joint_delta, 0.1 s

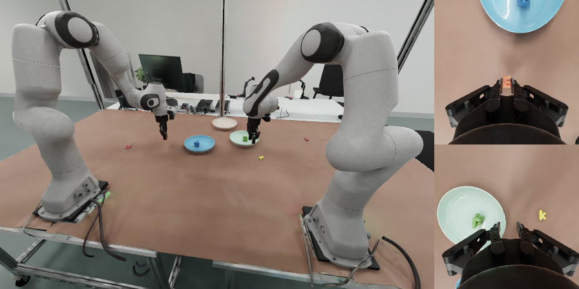R joints 23 28 7 -119 -5 146 54, 510 -235 72, 0 0 -100, -91 -42 1, 40. L joints -21 18 -3 -136 2 155 5, 462 316 70, 0 -1 -100, -97 -26 0, 18. Camera -470 -168 625, 84 13 -53, 16 -99 0

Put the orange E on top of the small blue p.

R498478502455492525489500 L471514496532507479461482
